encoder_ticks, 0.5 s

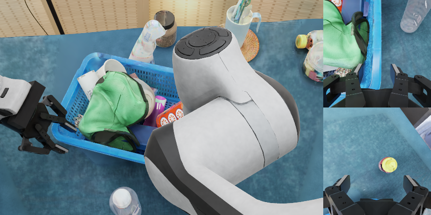R joints 11 -5 14 -139 -6 118 108, 375 -97 184, -20 -22 -96, -82 56 4, 85. L joints -6 15 20 -130 -42 117 101, 466 248 115, -14 -57 -81, -97 24 0, 44. Camera 206 21 784, 46 0 -89, 1 -100 0
2175,1990,2212,468,1981,3392,3273,85,1975,2222,2278,574,1571,3379,3199,44

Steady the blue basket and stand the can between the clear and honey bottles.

2137,2053,2153,535,2128,3466,2970,85,1975,2237,2274,586,1569,3379,3201,44
